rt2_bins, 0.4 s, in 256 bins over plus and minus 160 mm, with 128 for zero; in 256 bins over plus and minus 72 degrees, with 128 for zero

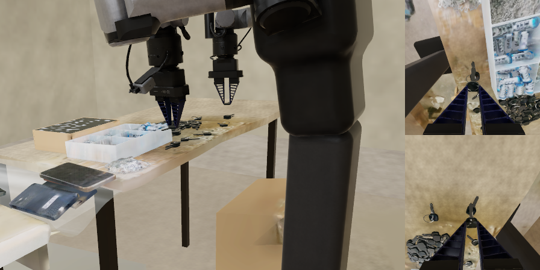R 355 -346 64, -5 -1 -100, -96 -27 5, 22. L 323 56 66, -5 -1 -100, 98 -19 -4, 22. Camera -235 892 298, 47 -84 -25, -87 -49 0

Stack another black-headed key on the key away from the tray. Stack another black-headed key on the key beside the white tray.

0 128 128 128 127 128 95 228 130 122 128 128 129 139 228
